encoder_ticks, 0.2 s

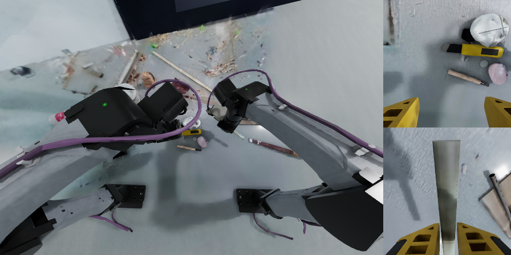R joints 27 110 85 -68 6 -25, 313 -167 87, 1 -11 -99, 80 -60 7, 12. L joints -45 98 93 -78 -7 -57, 253 88 185, 17 0 -98, 21 -98 4, 60. Camera 160 -15 571, 28 3 -96, 3 -100 -2
2358,3294,3015,1271,2115,1763,12,1541,3165,3105,1166,1971,1403,60

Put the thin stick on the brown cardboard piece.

2327,3248,2991,1314,2145,1641,6,1508,3237,3153,1161,1983,1321,60
